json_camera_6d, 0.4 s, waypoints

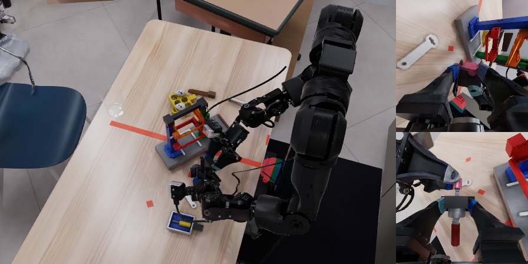R 37 99 1205, -63 77 12, -39 -44 81, 38. L -3 122 1187, -21 -34 92, -2 -94 -35, 36. Camera 1151, 0 -54 -84
{"right": {"position": [0.037, 0.099, 1.205], "rotation": [-0.675, -0.460, -0.576, -0.391, -0.440, 0.809], "gripper": 0.038}, "left": {"position": [-0.003, 0.122, 1.187], "rotation": [-0.978, 0.094, -0.188, -0.022, -0.935, -0.353], "gripper": 0.036}}

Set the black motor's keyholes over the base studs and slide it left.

{"right": {"position": [0.038, 0.100, 1.205], "rotation": [-0.678, -0.453, -0.578, -0.393, -0.442, 0.807], "gripper": 0.000}, "left": {"position": [0.008, 0.120, 1.191], "rotation": [-0.975, 0.101, -0.200, -0.023, -0.934, -0.356], "gripper": 0.000}}
